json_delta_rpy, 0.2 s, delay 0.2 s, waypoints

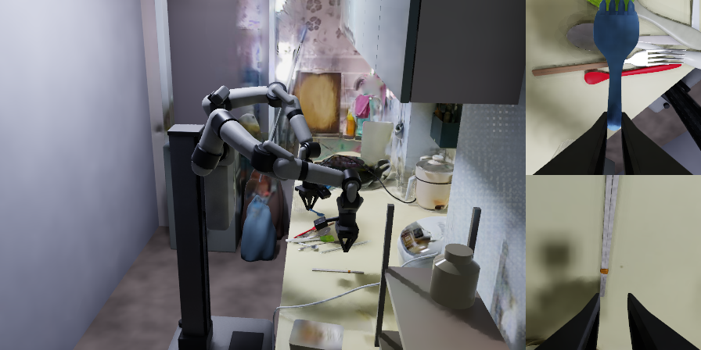R 517 -306 90, 0 -1 -100, -9 100 -1, 25. L 392 -13 105, 3 1 -100, -77 -63 -3, 13. Base. Camera 377 -1773 882, -9 93 -34, 100 10 0

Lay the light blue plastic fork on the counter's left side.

{"right": {"position": {"x": 0.0, "y": -0.1, "z": 0.0}, "rotation": {"roll": 0.0, "pitch": 0.4, "yaw": 0.0}, "grip": 0.29}, "left": {"position": {"x": -2.3, "y": -0.4, "z": -0.3}, "grip": 0.00}, "base": {"forward": -0.1, "left": 0.0, "turn_left": 0.0}}
